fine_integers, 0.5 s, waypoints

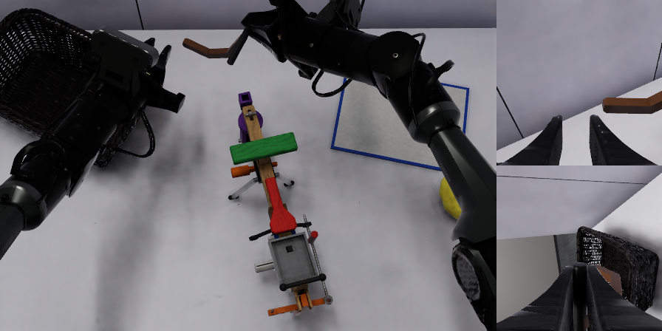R 533 11 258, 54 76 -36, -16 -33 -93, 9. L 520 148 212, 89 -34 -31, -40 -91 -14, 19. Camera 28 14 931, 40 0 -92, 1 -100 0
53329,1060,25826,-18876,5411,-4503,867,51975,14769,21196,23583,-6186,17642,1889

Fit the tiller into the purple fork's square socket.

49985,4142,28144,-20487,156,-6349,0,42454,9175,15202,19928,-8177,16321,1863
